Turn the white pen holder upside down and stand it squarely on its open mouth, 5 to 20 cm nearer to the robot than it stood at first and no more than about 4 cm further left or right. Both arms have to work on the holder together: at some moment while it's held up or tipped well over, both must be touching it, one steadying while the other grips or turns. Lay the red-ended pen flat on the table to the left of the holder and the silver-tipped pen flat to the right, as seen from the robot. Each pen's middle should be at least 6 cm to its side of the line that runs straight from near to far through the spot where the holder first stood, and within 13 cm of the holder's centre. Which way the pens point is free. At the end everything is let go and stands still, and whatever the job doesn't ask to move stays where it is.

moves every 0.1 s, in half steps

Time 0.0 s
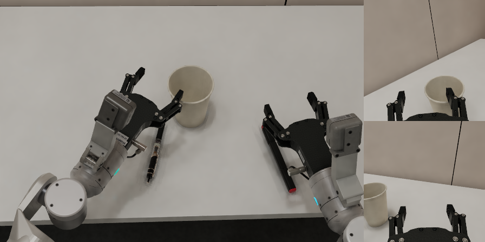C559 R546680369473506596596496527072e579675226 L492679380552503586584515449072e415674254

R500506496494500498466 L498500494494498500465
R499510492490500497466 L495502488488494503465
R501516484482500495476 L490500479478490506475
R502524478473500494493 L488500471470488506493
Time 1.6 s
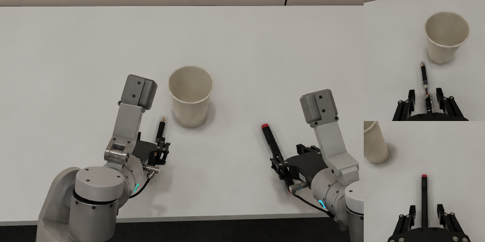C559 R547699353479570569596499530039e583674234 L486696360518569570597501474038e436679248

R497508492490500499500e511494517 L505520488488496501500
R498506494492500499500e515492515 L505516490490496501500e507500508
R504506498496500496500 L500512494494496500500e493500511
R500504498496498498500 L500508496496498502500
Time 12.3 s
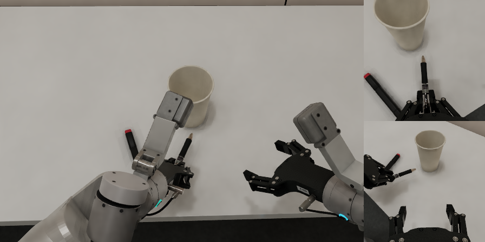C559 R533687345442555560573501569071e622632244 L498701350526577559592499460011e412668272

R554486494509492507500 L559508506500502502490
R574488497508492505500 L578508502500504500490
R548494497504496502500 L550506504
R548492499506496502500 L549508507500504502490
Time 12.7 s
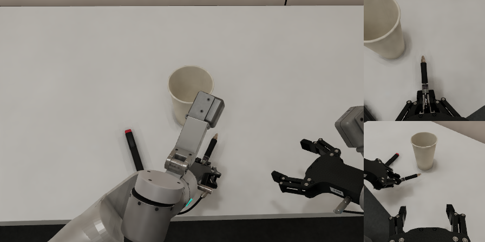C559 R544684343436549559568501573071e625623239 L510703351527577558591499459011e422669275

R548486495509492507500 L557510510
R560490498506494506500 L565508507
R544494497504496504500 L547506507502502500490
R532494498504496502500 L534512506
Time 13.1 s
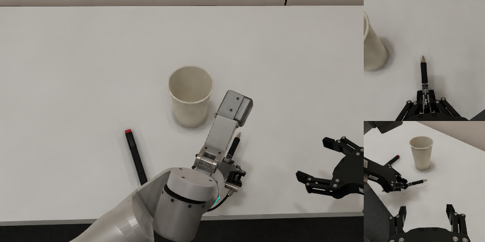C559 R553682343431544558565500576071e626619236 L521705353528576558590499457011e430669278

R524496496 L526518504500502502490
R520496499502498502500 L524518502
R514496499 L518514505
R512496499 L514510505
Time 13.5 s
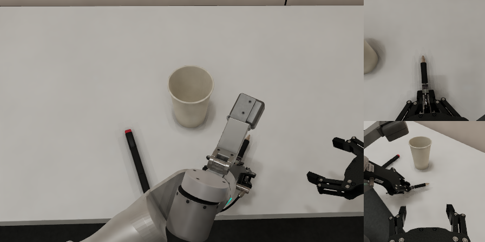C559 R556681342430543558564500577071e627618236 L525708353528577558590499457011e434669279

R508496499502498500500 L510508503
R504496500 L506510504
L504514502
L504516502
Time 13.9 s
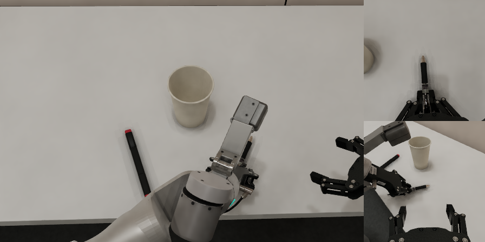C559 R557681342430542558564500577071e627617235 L526710353528577558590499457011e435669280

L504512502
L502506502
L500500502
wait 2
L500500502502502500522
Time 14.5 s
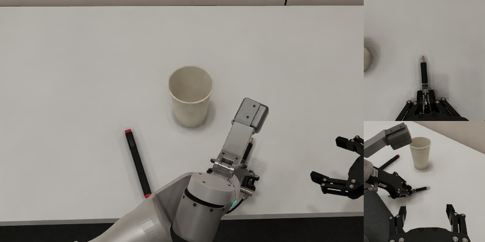C559 R557681342430542558563500577071e627617235 L527711353528577558590499456012e435669280

L500500502502502500522
L496500502500500502518
L498498502500500502505
hold
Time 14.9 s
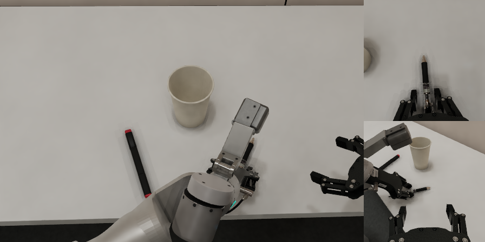C559 R557681342430542558563500577071e627617235 L527711353528577558590500456031e435669280

hold
hold
L498482498498504504500
L496466494496508506500
L492440503495516512500
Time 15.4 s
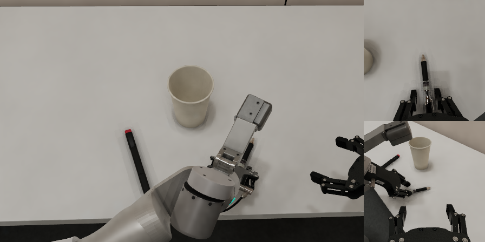C559 R557681342430542557563500577071e627617235 L526708352527580554587503452032e435668282

L486430507493520519500
L486428523495522518500
L484438529493526519500e493440575
L476444536494526523500e473406602
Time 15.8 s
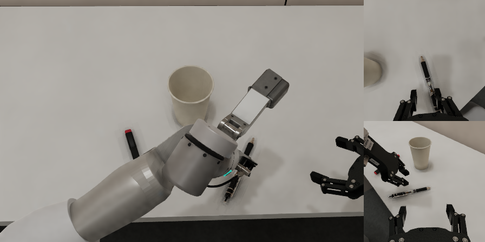C559 R557681342430542557563500577071e627617235 L524696353526587543576509436032e436658292

L467444544496524526500
L469444540496524526500
L467446542498526526500e470316592
L461454547498526526500e483300571
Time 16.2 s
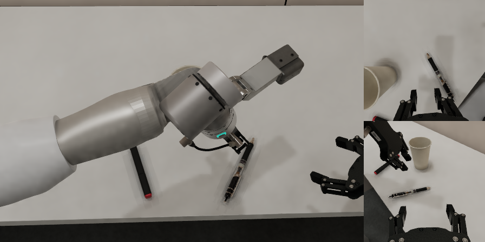C559 R557681342430542557563500577071e627617235 L520686358520593532560514421032e432630311

L454460551498524528500
L451472550498524528500
L459482543498522524500
L466490534499514518500e534416496
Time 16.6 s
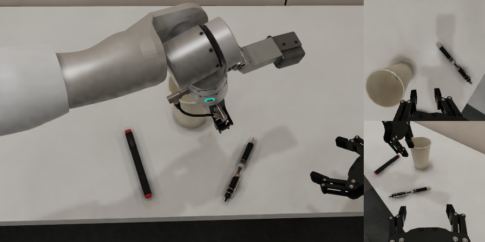C559 R557681342430542557563500577071e627617235 L513682365510596525543519412032e435601315

L474492528499510514500e530442494
L479494522499512514500
L481494519499510512500
L483496517499508508500
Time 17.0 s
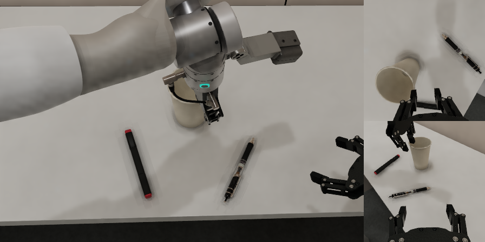C559 R557681342430542557563500577071e627617235 L510681368504597523534520408032e441592314

L485496515498506506500e529458490
L487496515499506508500e535458487
L483492519501508512500
L485496517501506508500
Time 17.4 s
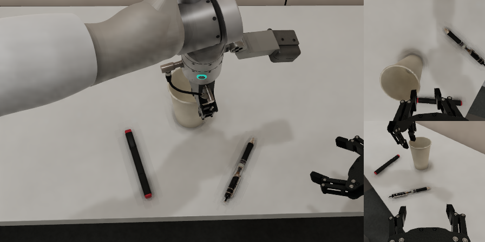C559 R557681342430542557563500577071e627617235 L508681370500598521528520406032e446587313

L493498511
L496498506
hold
hold
L498508506
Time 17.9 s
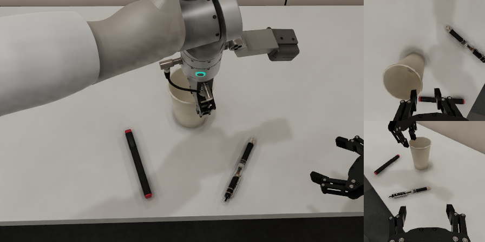C559 R557681342430542557563500577071e627617235 L507680371499598521527521406032e447587312

L499518508
L499538508
L499550510
L496536506
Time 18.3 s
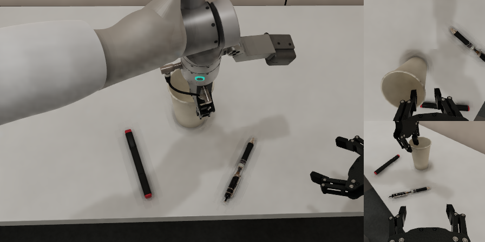C559 R557681342430542557563500577071e627617235 L507687373499598522527521406032e449590313

L496524504
L499522508
L498518504500500500468
L500510498500500500468
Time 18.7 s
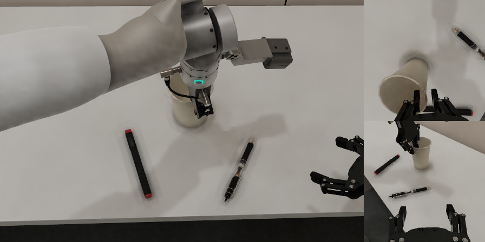C559 R557681342430542557563500577071e627617235 L507690374499598522527521406013e450593314

L500502498500500500479
L500504496
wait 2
L500492498
L500482498
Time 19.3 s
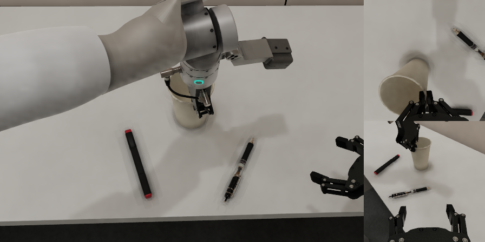C559 R557681342430542557563500577071e627617235 L507689374499598522527521406004e450592313

L500466500
L498456500
L500470502
L500488502
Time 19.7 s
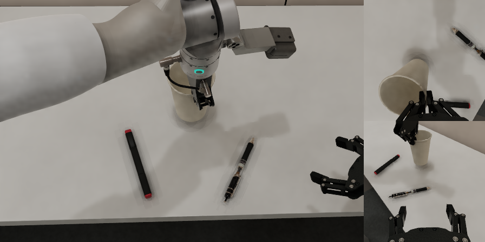C559 R557681342430542557563500577071e627617235 L507683374499598522527521406004e449588313

hold
hold
R496500500500498502500 L498498496500502494496
R492498503500496504500 L495494490501502488496
R486494505502494506500 L491488483502504476496
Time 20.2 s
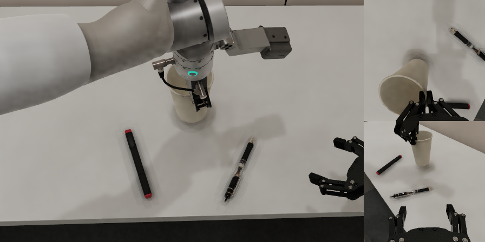C559 R557681342429542556562501578071e626618236 L506683373503597522527521406004e445588313

R482490507505492508500 L492482474504506466496
R476488508505488510500 L488480471503506464496
R472488508505486512500 L488480469501506464496
R471484510505486514500 L490480469501506462496
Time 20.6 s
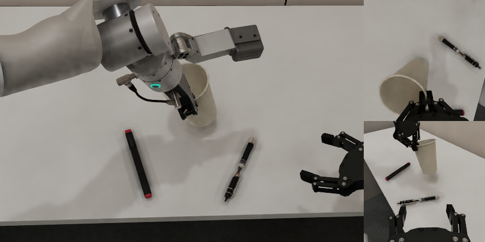C559 R551679342420534550554503584071e625623239 L505679368531592524527515405004e421588311

R471486510505486514500 L486480471503506462496
R471484512507486514500 L486482469503506464496
R471484510507486514500 L486486469503506464496
R469484510505486514500 L488486469503506464496
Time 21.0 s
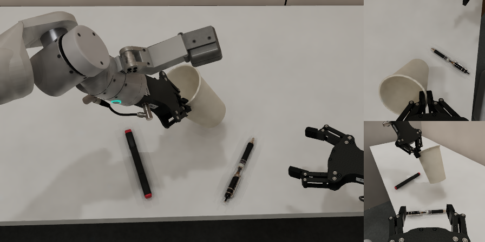C559 R545676343413525542544504590071e623630244 L502674363556579525526512404004e402592305

R469486510505486514500 L486488467501506464496
R469484512507486514500 L486490467501506464496
R471484512505486514500 L484494469501506464496
R469484510505486514500 L484496469501506464496
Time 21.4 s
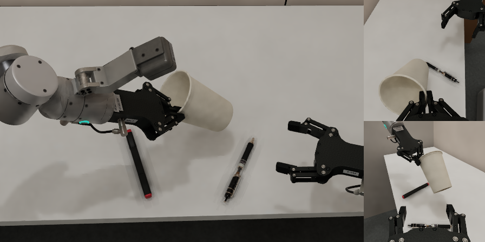C559 R539673344407515533533504594071e619637250 L500671357576561524524508403004e390599297

R469484510505486514500 L482498469501506464496
R469486510505486514500 L482498469501506464496
R469486510505486512500 L482500469499506464496
R469486510505486512500 L482500471501506464496
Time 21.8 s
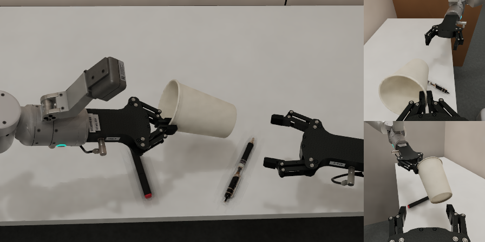C559 R532670346403505523523503597071e614643256 L498669350591537520520504402004e384606292

R469484510507486514500 L480500475502504466496
R469486508505486514500 L482500475502504466496
R472488508503488512500 L484498477502504468496e493544486
R480492507503492508500 L487502485501502480496e495534490
